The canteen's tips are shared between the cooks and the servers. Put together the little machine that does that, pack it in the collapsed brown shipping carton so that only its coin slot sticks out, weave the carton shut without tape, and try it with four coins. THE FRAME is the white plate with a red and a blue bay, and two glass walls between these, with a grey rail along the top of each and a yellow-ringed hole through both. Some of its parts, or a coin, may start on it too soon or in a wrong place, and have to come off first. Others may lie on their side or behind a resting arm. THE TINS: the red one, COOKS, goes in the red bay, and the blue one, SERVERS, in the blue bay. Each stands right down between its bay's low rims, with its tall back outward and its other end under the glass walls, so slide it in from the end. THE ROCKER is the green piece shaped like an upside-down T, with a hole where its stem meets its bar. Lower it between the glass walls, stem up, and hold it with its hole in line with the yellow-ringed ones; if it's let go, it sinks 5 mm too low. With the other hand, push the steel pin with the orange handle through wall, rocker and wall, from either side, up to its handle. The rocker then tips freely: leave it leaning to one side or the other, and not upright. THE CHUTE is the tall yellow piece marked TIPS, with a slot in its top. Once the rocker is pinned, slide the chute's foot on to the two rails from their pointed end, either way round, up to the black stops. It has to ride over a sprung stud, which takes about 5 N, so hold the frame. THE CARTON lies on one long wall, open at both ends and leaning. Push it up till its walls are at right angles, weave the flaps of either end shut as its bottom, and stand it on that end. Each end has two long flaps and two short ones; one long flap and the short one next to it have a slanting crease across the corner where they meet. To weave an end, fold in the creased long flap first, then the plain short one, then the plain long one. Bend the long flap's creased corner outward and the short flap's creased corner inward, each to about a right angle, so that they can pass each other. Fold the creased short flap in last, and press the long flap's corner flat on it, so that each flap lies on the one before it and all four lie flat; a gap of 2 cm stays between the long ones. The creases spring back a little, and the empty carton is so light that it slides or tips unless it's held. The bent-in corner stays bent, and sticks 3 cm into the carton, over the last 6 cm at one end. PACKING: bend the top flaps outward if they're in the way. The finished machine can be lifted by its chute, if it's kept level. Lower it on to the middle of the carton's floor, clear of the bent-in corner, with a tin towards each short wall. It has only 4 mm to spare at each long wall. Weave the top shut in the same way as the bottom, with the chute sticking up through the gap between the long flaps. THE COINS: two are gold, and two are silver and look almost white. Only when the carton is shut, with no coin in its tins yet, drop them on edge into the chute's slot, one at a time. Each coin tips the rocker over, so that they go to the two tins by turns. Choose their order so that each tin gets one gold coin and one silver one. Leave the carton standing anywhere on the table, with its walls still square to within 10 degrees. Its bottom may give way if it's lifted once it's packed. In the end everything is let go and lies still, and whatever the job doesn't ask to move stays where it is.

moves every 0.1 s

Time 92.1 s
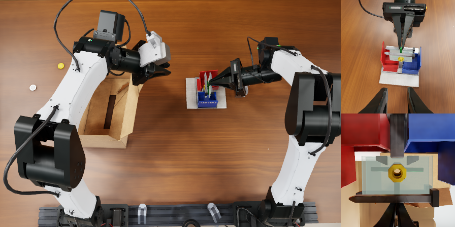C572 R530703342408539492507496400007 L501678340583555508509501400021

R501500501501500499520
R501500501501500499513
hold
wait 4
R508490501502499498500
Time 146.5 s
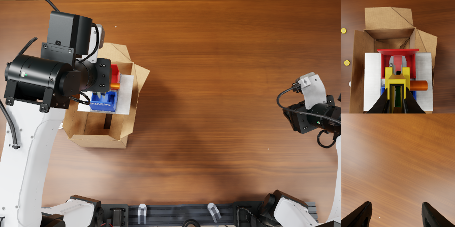C572 R585685316486586549594496534049 L460649326504588548599501490013

L480488491505504499490
L495487493505505498490
L503484494506505498490
L503482495507503497490
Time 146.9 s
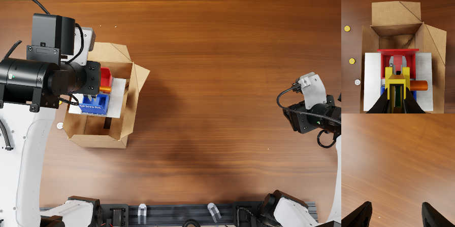C572 R585685316486586549594496534049 L457650325505588546599501487013

L502482495507502498490
L501482495507501498490
L501483496506500498490
L501488499504500499490
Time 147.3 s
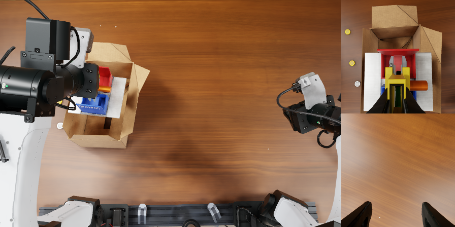C572 R585685316486586549594496534049 L457647323507586550599501486013

L501493501
L500494502
L500495502
L500496502
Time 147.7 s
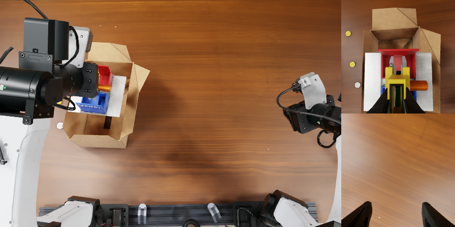C572 R585685316486586549594496534049 L457646323507586551599501486013

L500498501
hold
hold
hold
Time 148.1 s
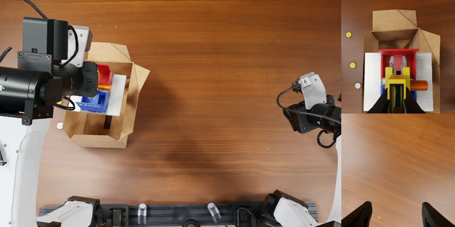C572 R585685316486586549594496534049 L457645323507585552599501486013

hold
L504517501500501500490
L507533502500502499490
L502549499497502500490
L496557493494501500490
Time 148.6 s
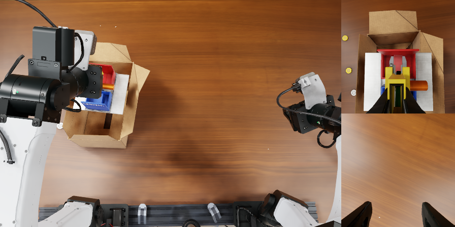C572 R585685316486586549594496534049 L458654326508584554599500485013

L492555494496501500490
L489553494
L492552493497501501490
L496554492497502501490
